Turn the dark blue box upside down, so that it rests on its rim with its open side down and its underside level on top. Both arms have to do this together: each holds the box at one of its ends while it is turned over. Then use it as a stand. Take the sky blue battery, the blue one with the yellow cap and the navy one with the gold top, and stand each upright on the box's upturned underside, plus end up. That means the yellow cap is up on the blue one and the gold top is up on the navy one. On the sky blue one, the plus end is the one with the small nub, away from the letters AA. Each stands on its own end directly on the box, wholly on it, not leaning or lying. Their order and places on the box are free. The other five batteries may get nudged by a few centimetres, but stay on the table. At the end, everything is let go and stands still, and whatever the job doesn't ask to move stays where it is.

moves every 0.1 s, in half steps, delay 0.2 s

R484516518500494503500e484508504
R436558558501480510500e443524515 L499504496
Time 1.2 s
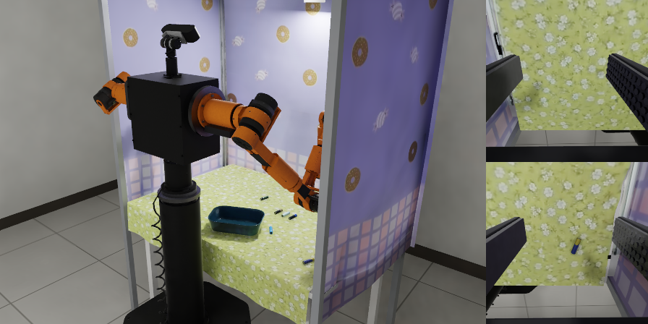C520 R577680635502600502577499437072e556660594 L437679774500600500576500435072e400653738

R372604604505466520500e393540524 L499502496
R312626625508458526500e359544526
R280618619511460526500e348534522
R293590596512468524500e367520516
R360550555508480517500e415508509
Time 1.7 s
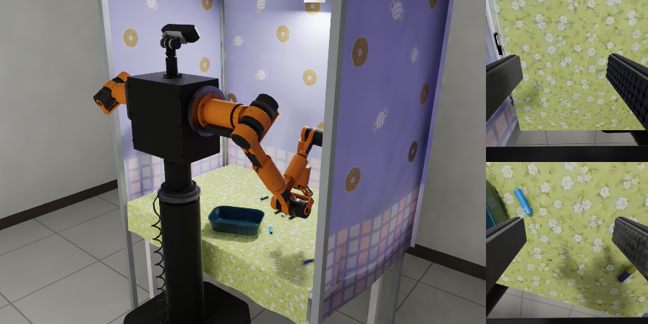C520 R553699656490599505589511456072e536666600 L437679774500600500576500435072e400653738

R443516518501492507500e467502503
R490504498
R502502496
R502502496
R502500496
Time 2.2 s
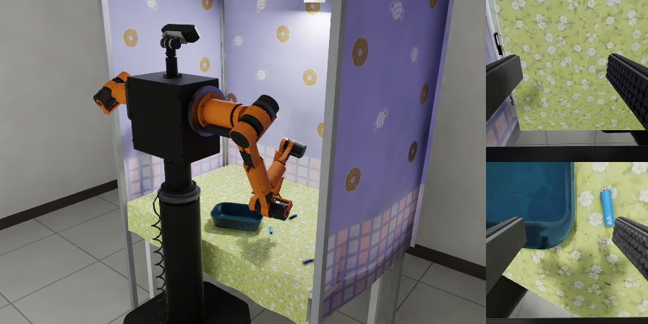C520 R521712671476597508593525474072e516669602 L437679774500600500576500435072e400653738

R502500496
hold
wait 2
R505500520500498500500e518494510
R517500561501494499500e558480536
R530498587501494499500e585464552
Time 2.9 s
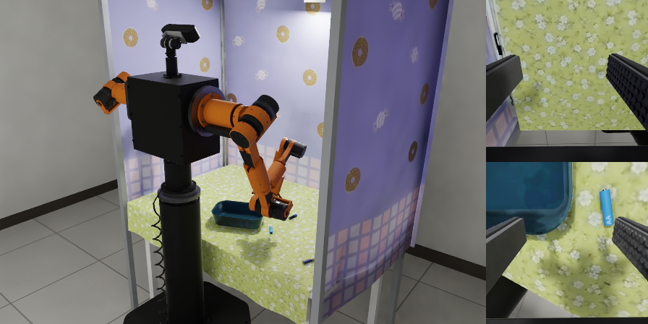C520 R522712671476597508593525474072e518668603 L437679774500600500576500435072e400653738

R531496567e569466544
R518496527e529484519
R505498506
hold
hold
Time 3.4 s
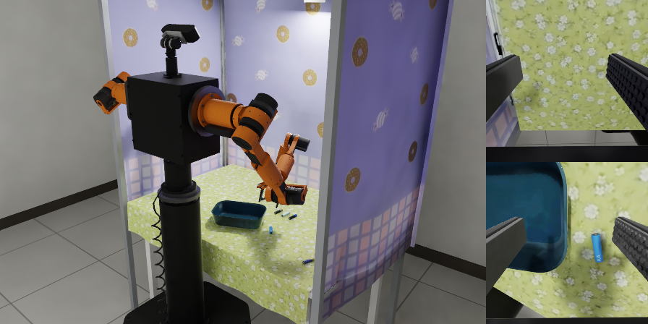C520 R527711685476597508594525476072e531663611 L437679774500600500576500435072e400653738

hold
R497512500499500501460
R493524501499500501460
R494522503500498500471
R494522503500498500490
R493524501
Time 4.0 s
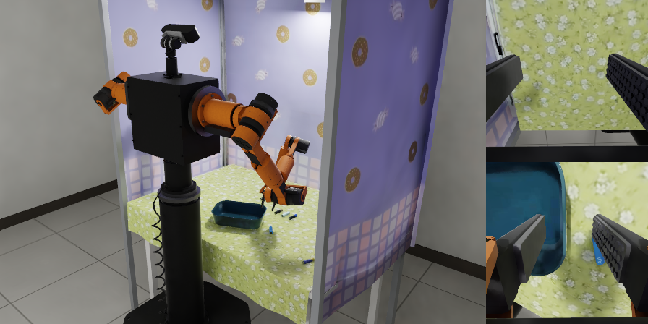C520 R527714685476597507594525476042e531663610 L437679774500600500576500435072e400653738

R494522500
R493524501
R493526501
R494522503
R496520501500498500500
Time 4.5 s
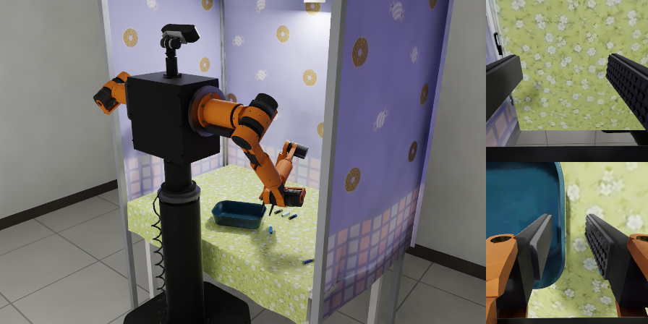C520 R525721686476597507594525476030e529664609 L437679774500600500576500435072e400653738

R496520501
R496518501
R496516501
R497508500500498500475
R499502501500500500475
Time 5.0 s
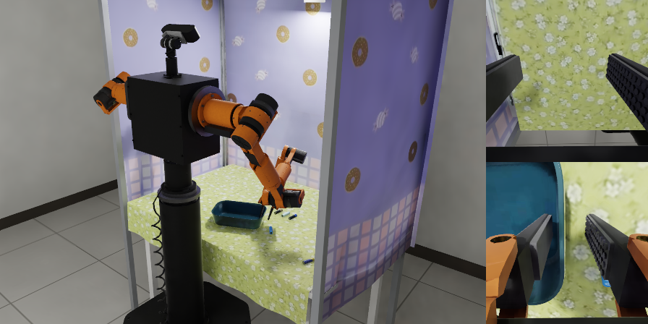C520 R524726686476597507594525477030e528665608 L437679774500600500576500435072e400653738

R500500500500500500485
hold
hold
hold
R500488500
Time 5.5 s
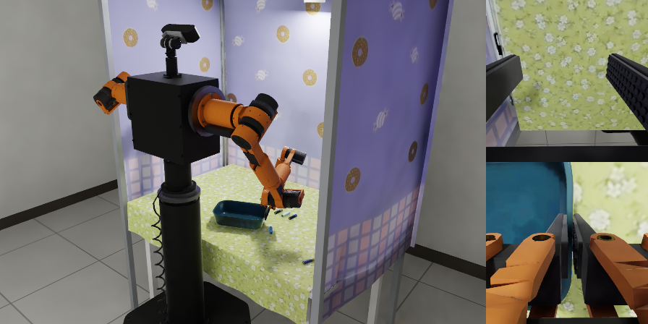C520 R524727686476597507594525478003e528665608 L437679774500600500576500435072e400653738

R500476500
R500476500
R499476501
R500474500
R500476500
R499488501
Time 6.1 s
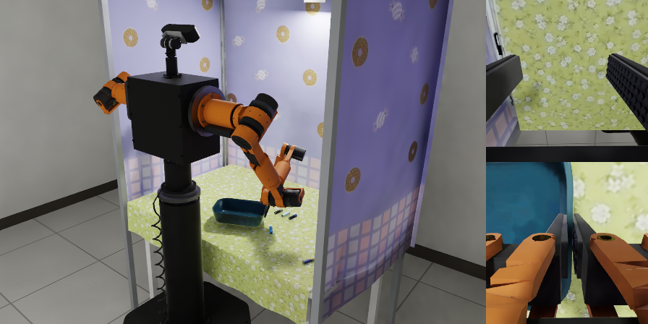C520 R523722685476597505594524478004e528665609 L437679774500600500576500435072e400653738

hold
hold
hold
R501492507501508499500e490500504
R501472524503526497500e467498515
R499454534501544499500e443492527
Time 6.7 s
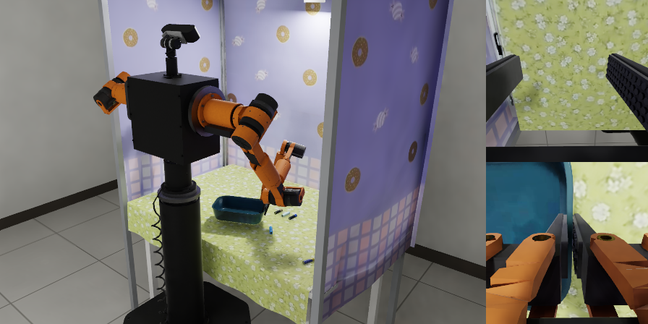C520 R524719686477597506594524477004e527664610 L437679774500600500576500435072e400653738

R502450531501552501500e431488532
R502458520500550503500e436488525
R500474508499534501500e458490517
R499490501499512501500e484496507
hold
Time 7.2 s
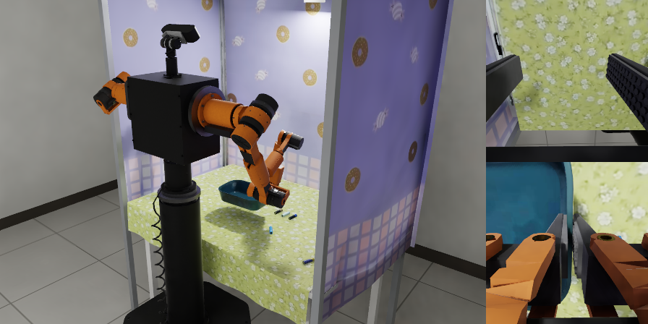C520 R525708693482597516577524442004e515662616 L437679774500600500576500435072e400653738

hold
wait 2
L503506497497502500500e499502499
L509524489490508498500e497504497
L515546475477514497500e493508493
L521562461466520493500e493510490
